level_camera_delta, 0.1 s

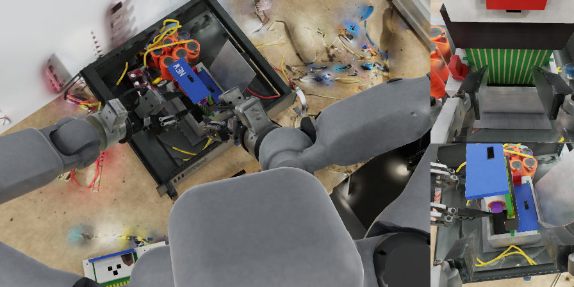R 4 1083 397, -40 74 55, 80 -1 59, 63. L -72 1157 443, 69 53 50, 59 0 -81, 44. Camera 1293, 0 96 28, 100 0 0

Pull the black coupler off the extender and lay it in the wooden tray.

R505508500502500502501 L500500500500500500501
